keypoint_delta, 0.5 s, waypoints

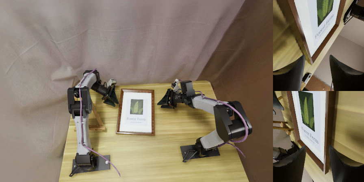R 134 843 399, -77 58 26, 58 81 -6, 42. L -157 848 414, 80 54 -27, 55 -83 -3, 45. Camera 917, -2 86 51, 100 3 0

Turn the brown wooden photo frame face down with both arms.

R483551501502505495497497497 L500549484503496514512491512
